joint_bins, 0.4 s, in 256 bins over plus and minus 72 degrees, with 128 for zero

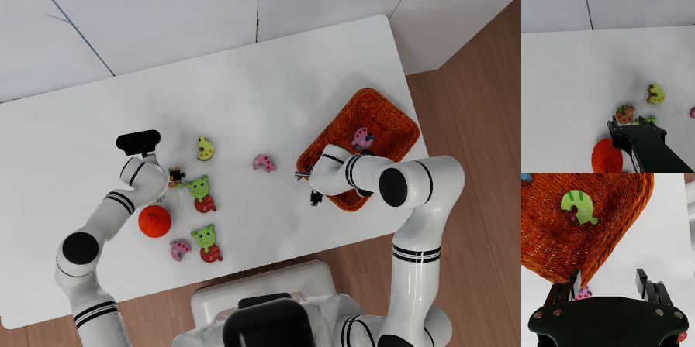R joints 98 69 -20 93 125 -32 157, 308 -187 138, 1 0 -100, -95 31 -1, 62. L joints -71 -90 -15 -53 -94 52 139, 419 170 63, 12 0 -99, -7 -100 -1, 62. Camera 198 -24 1417, 13 -3 -99, -22 -97 0

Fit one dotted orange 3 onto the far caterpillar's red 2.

128 128 128 128 128 128 128 254 131 119 128 140 128 124 134 254
